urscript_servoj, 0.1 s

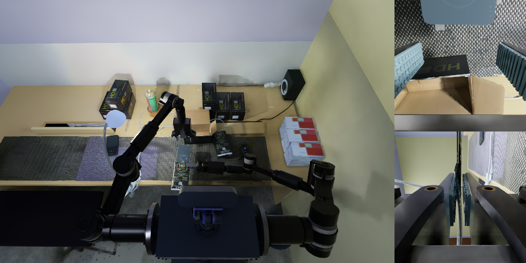R joints -42 63 -69 4 -43 136, 383 93 136, 9 100 -1, 0 -1 -100, 6. L joints -2 102 -18 89 -92 -27, 545 123 156, -1 0 -100, 5 100 0, 74. Camera -106 18 1300, 53 2 -85, 1 -100 -2
servoj([-0.7255, 1.0942, -1.2126, 0.0767, -0.7590, 2.3681]) # right
rq_move(236) # right
servoj([-0.0429, 1.7877, -0.3067, 1.5471, -1.6099, -0.4683]) # left
rq_move(31) # left

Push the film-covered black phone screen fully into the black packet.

rq_move(241) # right
servoj([-0.0323, 1.7882, -0.3062, 1.5523, -1.6004, -0.4682]) # left
rq_move(168) # left
